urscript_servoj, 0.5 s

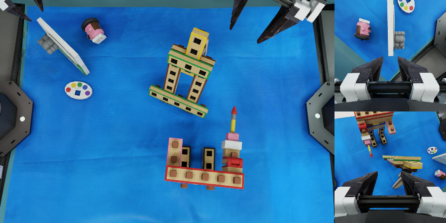R joints -38 -6 0 38 96 -103, 99 -137 305, -51 35 -79, 40 90 15, 52. L joints 72 -8 27 -18 82 120, 230 329 148, -25 -25 -93, -71 70 0, 33. Camera -163 15 770, 23 -1 -97, 0 -100 1
servoj([-0.6600, -0.1030, 0.0009, 0.6717, 1.6742, -1.7981]) # right
rq_move(47) # right
servoj([1.2510, -0.1469, 0.4717, -0.3205, 1.4351, 2.0987]) # left
rq_move(123) # left

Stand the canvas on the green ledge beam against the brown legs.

servoj([-0.6601, -0.0880, -0.0025, 0.6691, 1.6739, -1.7954]) # right
servoj([1.2354, -0.0987, 0.5465, -0.3446, 1.3483, 2.1168]) # left
rq_move(126) # left
